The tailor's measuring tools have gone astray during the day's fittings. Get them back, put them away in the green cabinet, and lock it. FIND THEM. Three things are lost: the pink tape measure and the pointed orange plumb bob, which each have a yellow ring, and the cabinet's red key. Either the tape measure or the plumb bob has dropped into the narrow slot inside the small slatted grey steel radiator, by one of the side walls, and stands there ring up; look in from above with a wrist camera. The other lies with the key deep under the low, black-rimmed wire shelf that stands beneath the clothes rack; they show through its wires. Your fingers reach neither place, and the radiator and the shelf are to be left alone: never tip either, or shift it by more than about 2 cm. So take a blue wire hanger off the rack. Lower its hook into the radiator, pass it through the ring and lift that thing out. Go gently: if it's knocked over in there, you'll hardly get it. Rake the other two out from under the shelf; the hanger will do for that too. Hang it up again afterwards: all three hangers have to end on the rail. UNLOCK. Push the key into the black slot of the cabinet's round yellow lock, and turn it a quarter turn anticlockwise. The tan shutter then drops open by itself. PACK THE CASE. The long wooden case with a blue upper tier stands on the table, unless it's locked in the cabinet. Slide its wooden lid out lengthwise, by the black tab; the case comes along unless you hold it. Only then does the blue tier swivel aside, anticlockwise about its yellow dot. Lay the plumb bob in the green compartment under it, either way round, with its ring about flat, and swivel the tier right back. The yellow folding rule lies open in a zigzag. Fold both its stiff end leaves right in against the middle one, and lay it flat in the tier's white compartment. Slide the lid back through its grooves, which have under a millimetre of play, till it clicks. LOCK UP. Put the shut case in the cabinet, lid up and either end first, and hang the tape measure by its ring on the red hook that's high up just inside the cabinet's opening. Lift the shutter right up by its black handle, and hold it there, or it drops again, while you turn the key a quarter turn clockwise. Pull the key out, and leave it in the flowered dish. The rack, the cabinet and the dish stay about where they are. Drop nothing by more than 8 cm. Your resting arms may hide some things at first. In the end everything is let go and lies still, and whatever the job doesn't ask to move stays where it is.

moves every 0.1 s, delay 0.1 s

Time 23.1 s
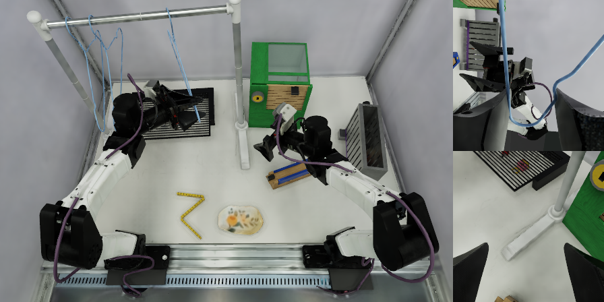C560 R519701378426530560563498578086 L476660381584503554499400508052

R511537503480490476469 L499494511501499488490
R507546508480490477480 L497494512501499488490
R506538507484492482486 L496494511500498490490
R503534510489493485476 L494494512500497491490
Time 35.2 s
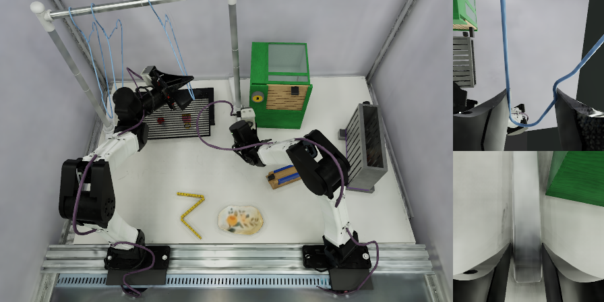C560 R506745401495561579600497509034 L471657398583482553477403503052

R488500479497505502490
R489500480497504502490
R490500481496504502490
R490500481496504502490
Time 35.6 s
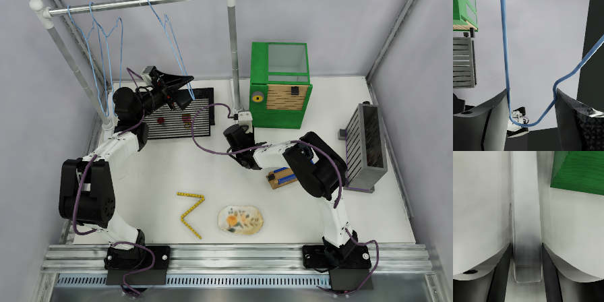C560 R504745399499560580600497504034 L471657398583482553478403503052

R490500480496504502490
R492500482496503502490
R494500484496501502490
R495500487496500502490
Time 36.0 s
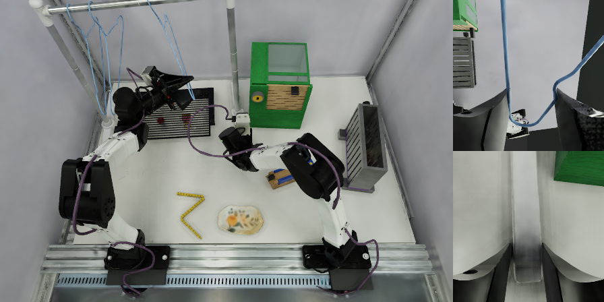C560 R502745397502559580600497500034 L471657398583482553477403503052

R496500488496500502490
R496500488496500502490
R496500488496500502490
R496500488496500502490
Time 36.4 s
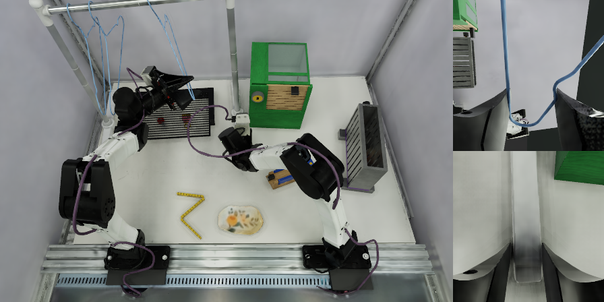C560 R502745396502560580600497500034 L471657398583482553477403503052

R497500489496499502490
R498500490497499501490
R498500492497498501490
R499500493497498501490
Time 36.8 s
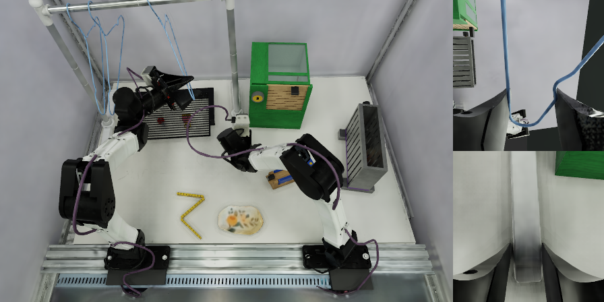C560 R501745395503560580600498498034 L471657398583482553477403503052

R499500495497498500490
R500500496498497500490
R500500497499497499490
R500500498499497499490
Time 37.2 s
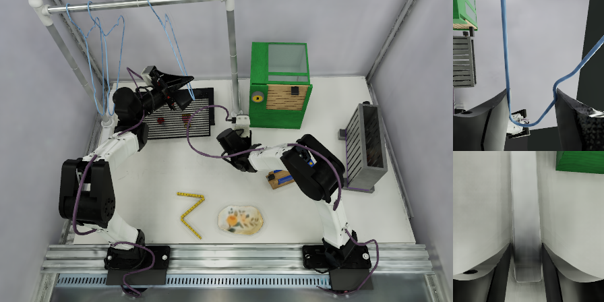C560 R501744394502562579600499498034 L471657398583482552478403503052

hold
hold
hold
hold
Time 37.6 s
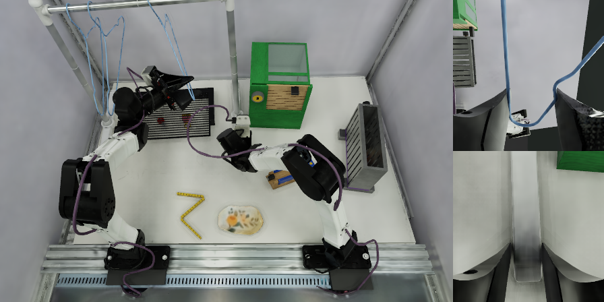C560 R500744394501562578600500498034 L471657398583482552478403502052

hold
hold
R502500501
R502500501
hold
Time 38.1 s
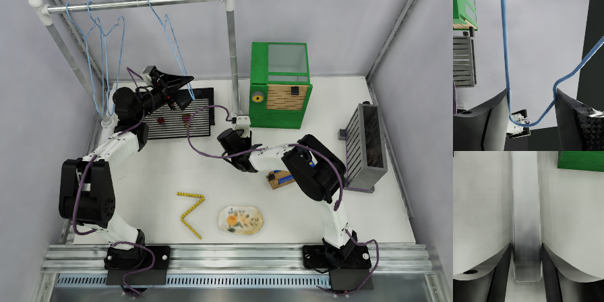C560 R500744393501562578600500499034 L471657398583482552478403502052

R502500501500500498506 L502493498499500502490
L503485495499501504490
R501501501500500498525 L504478493498501507490
R501501501500500499525 L504471491498502509490
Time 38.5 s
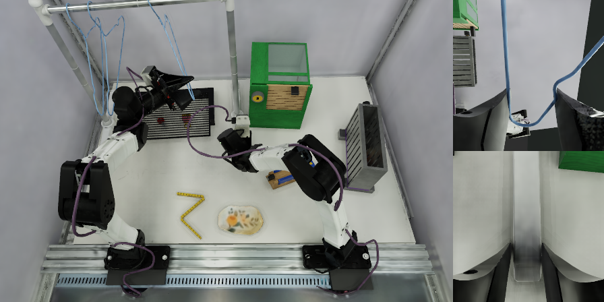C560 R500744393500562578600499501036 L471656398584485553479402504052

R501489498501502500520 L504465490499502512490
R501475496502503502500 L504460487503502514490
R500463494502503503500 L504457484506502516490
R500455494503504503500 L504454482509503517490
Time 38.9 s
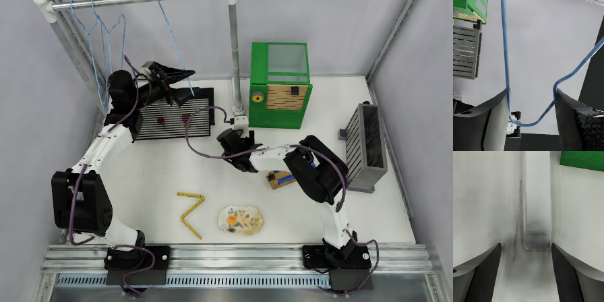C560 R501743391500564577600496504058 L472653398585498553487403518052

R500462496502500506500 L502458483514503513490
R500471498501496508500 L501462486518502509490
R498478501502490512509 L499468489522502506490
R499484501501485514509 L500466491524501504490
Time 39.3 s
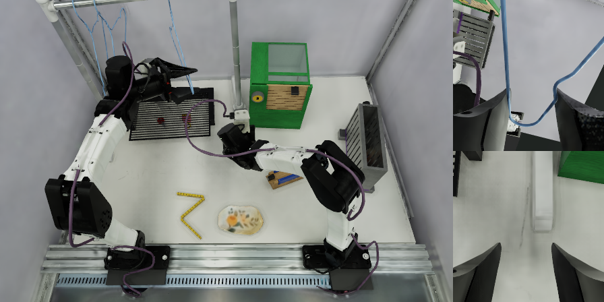C560 R499729388492563578600501509059 L473651395586515550499405530052

R497484502504482516511 L499463492524501502490
R492479505507480518505 L500462493524501502490
R488472502510478519508 L499462494523501501490
R486467501513477519505 L499463495523501501490
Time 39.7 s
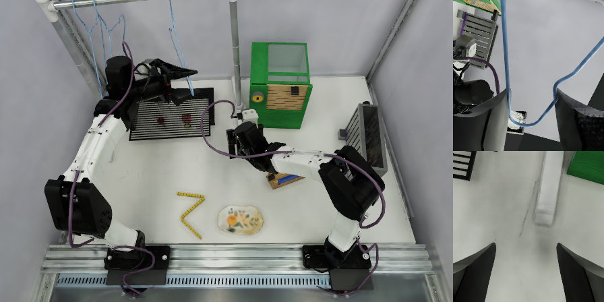C560 R502727384473562574596510526071 L473651395585516550500405531052

R486463499515477518508 L500465495523501501490
R488461498517477518505 L500467495522501500490
R491460496518477516508 L500473497519501500490
R493460494520478515505 L500479500515501499490
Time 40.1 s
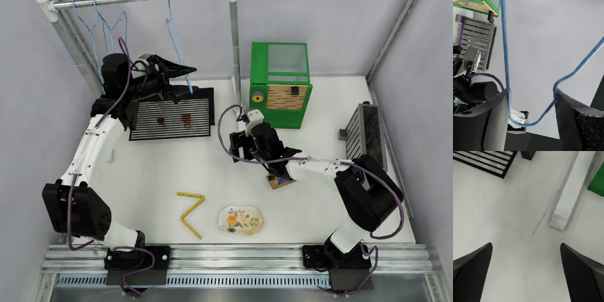C560 R501721381453552571587518546079 L473647394585514551502403524052

R494459491521478514507 L501486502511501499490
R495459488522478514500 L501491503508501499490
R497461487522479512500 L501494502505501499490
R498464488521482511500 L501496502503501499490
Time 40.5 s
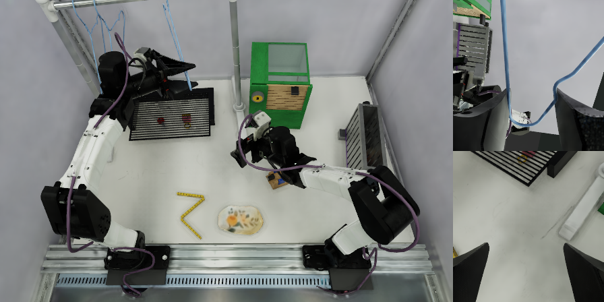C560 R501713376432535564572516568087 L473642393585508552502401513052

R498468490519485509500 L501499502
R496476495514490508500
R498479497512492507500 L501503501
R499483499510494506500 L501504501
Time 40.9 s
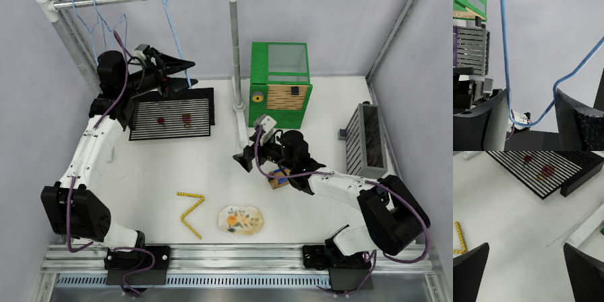C560 R501707371421523557560509579087 L473641393585506552501400509052

R502484498510494506500 L501504502
R502483499510495506500 L500505502
R502484498509495506500 L500504502
R501484498509495506500 L500503501
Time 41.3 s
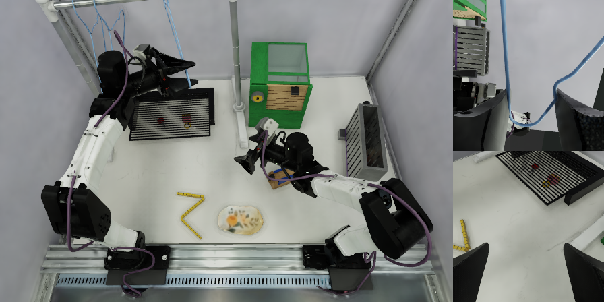C560 R502705369417518554555505583087 L473641393586506551501400509052

R502485499508496505500 L500502500
R501488502506498505500
R501490504504499504500
R501492505503500504500
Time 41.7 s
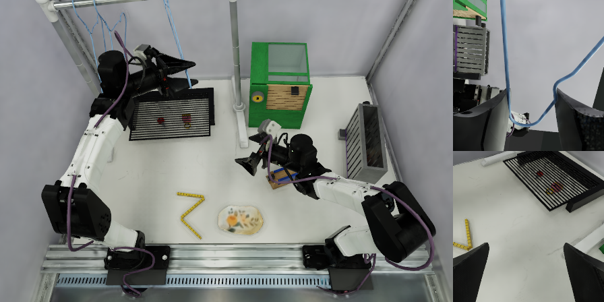C560 R502702367415514550551501586087 L473641394586506551501401510052

R501494506502501504500
R501494506501501504500
R501494506501501504500
R501496506501501503500
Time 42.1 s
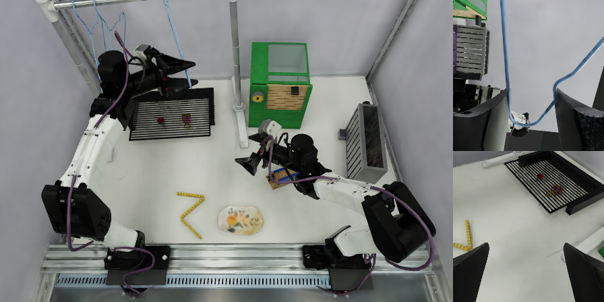C560 R502701368414512550550499587087 L473641394586506551501401511052

R500498504
R499502502
R499504501
R499505500
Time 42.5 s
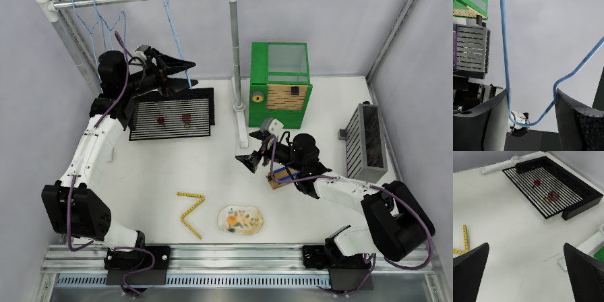C560 R502699369414508550550498586087 L473642394586507551501401511052

R500503500
hold
hold
hold
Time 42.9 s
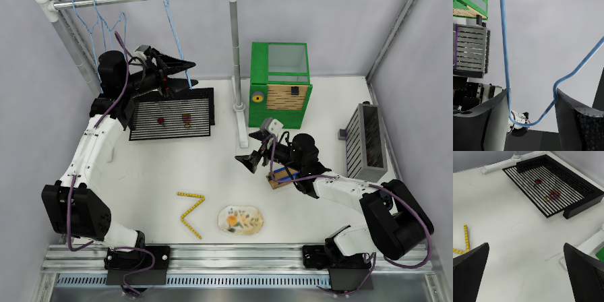C560 R502700369414509550551500586087 L473642394586507551501401511052

R499508512494506498500 L502502495
R497515523488512497500 L504504489
R496521534483517496500 L505506483500500501490
R495520541482521495500 L506507477
R496518541483523494500 L505502473501498501490
R498520539483524493500 L504500471501497501490
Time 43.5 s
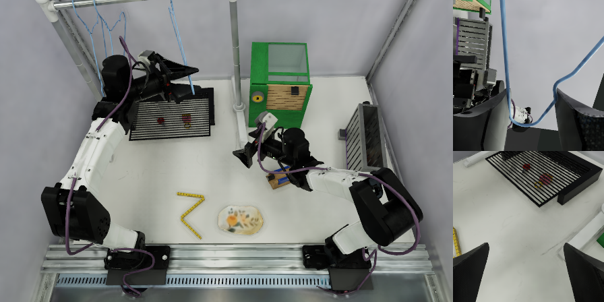C560 R501707377421520559561510578087 L475644390587508549502401514052

R501523536483525492494 L504500469501497501490
R503525534483526491494 L504502469500496501490
R505527532484526490492 L505505469499496501490
R506526530486526489500 L505505469499496501490
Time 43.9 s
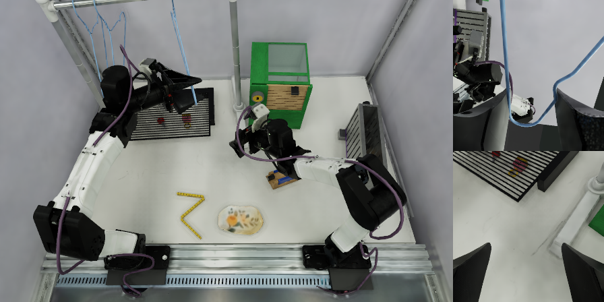C560 R500715387437536569577517562082 L477643380587508549502401512052

R508526527487527488494 L505505469499495501490
R510526524488527487500 L504506470498495501490
R511524522490527486494 L504506469499496501490
R513523520492528485500 L504505469499497500490
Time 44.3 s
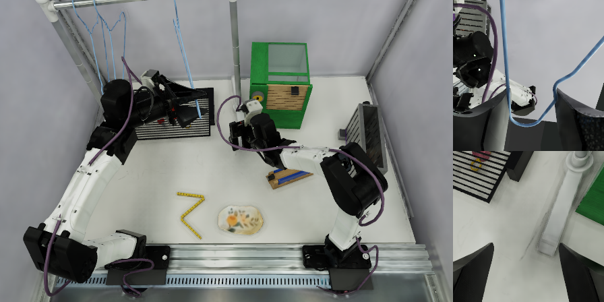C560 R500724394457551575590516541075 L480643369587508548503401511052

R515521517494527484493 L505505469
R515519514495526484495 L506505468499498500490
R514511510496520487493 L503505480
R513504507498515490500 L499507492499496501490
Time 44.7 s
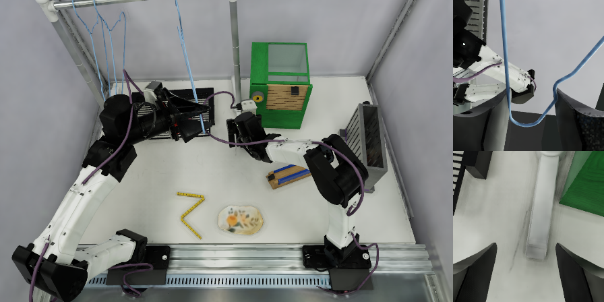C560 R502732399481561577598506520068 L483642357588507546502401510052

R511504506500510493493 L497509503498495501490
R507506507501507495500 L497511507498495501490
R503511509501504496500 L497510505498496501490
R501512512502503497500 L498509504499497501490
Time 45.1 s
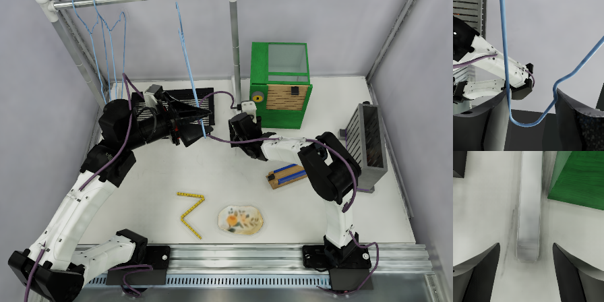C560 R505736400490564576599501512061 L483642355588507547503401510052

R499507515503503499500 L498506503
R499502517505503500500 L498502501
R498498517505503500500 L498499500
R498493515506503500500 L499497499
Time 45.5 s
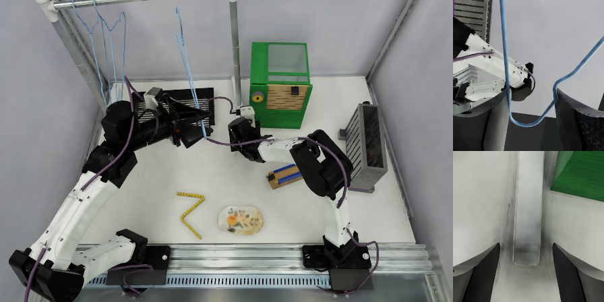C560 R505744400492566575599499512061 L483644356587509549503401512052

R498492515505502500500 L499497499
R498492515505502500500
R499495515505502500500
R499497515504502500500
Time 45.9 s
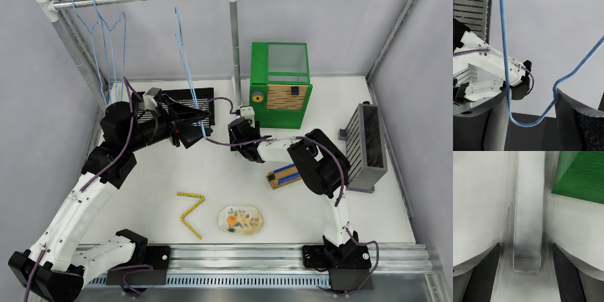C560 R505745401492565575599500511061 L483644356587509549503401512052

R499498513504502499500
R500498510503502499500
R501498507502501498500
R502498506
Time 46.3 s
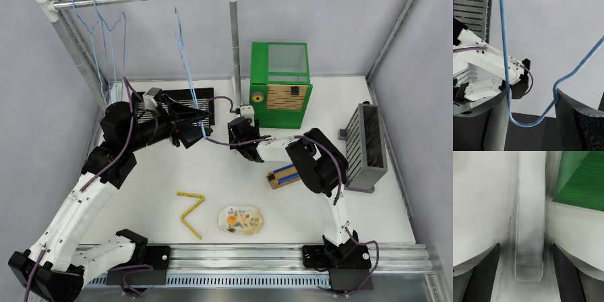C560 R504745403491563577599501510061 L483644356587509549503401512052

R502498505
R502498505501501498460
R502498505501501498460
R502498504501501498460
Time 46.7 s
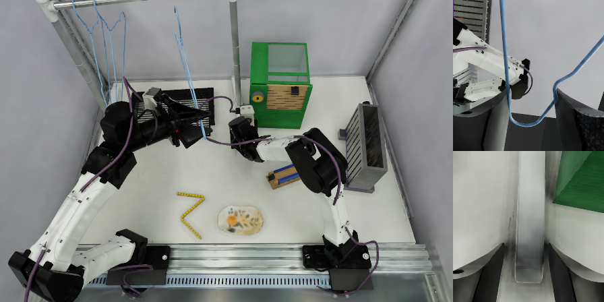C560 R504745404492563578599501510050 L483644356587509549503401512052

R499498502500500499467
R500498502500500499467
R500498502501500499467
R500498501
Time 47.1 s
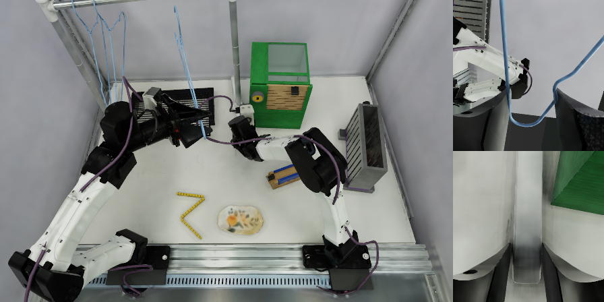C560 R504745405493563577600500510034 L483644356587508549503401511052

R500498501
R501498501
R501498501
R501498501
R501498501
R501498501
R501498501
R501498501
R502498502
R501498502
R501498501
R500498501
R500499496501502500490
R498499492
R498499487501504500490
R497499483501504500490
R496499479500505500490
R495499476499505501490
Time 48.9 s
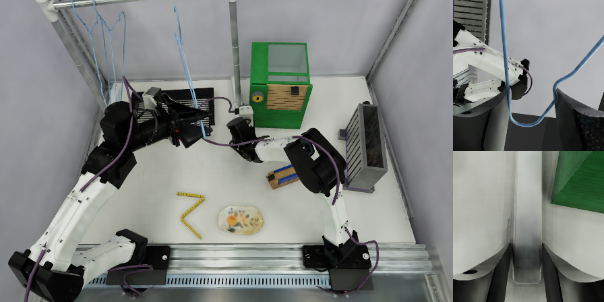C560 R504745404495561579600498508034 L483644356587508549503401511052

R494500474498505502490
R495500473497504503490
R495500473496504503490
R496500473496503503490
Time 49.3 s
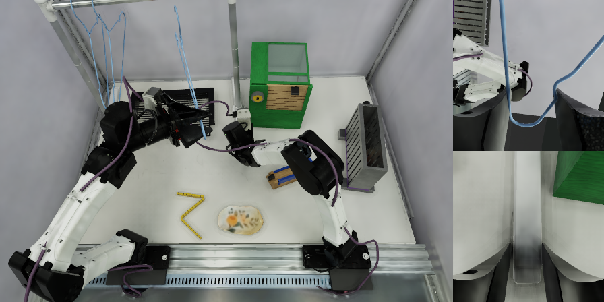C560 R503745401499559581600496505034 L483644356587508549503401511052

R496500473495503503490
R497500473495503503490
R497500475495502503490
R498500477495502503490
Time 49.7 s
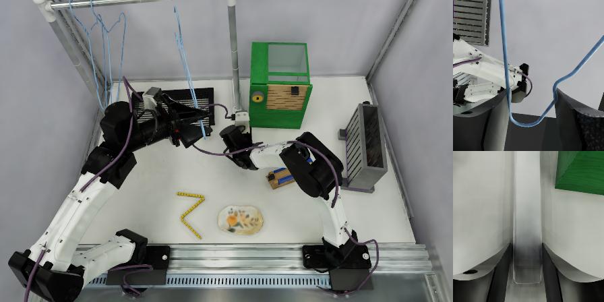C560 R502745399501559581600496503034 L483644356587508549503401511052

R499500479495501503490
R499500481495501504490
R500500482495500504490
R500500482495500503490
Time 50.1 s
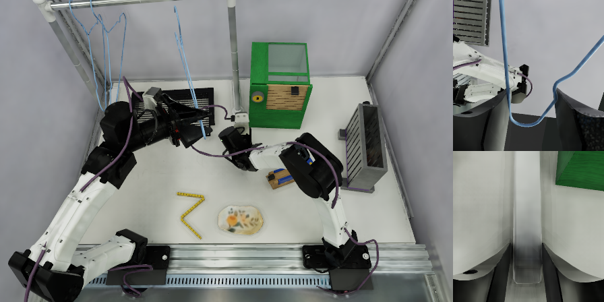C560 R502745398501558581600495502034 L483644356587508549503401511052

R499500482495500504490
R499500484495500503490
R498500489495500503490
R497500494496499503490
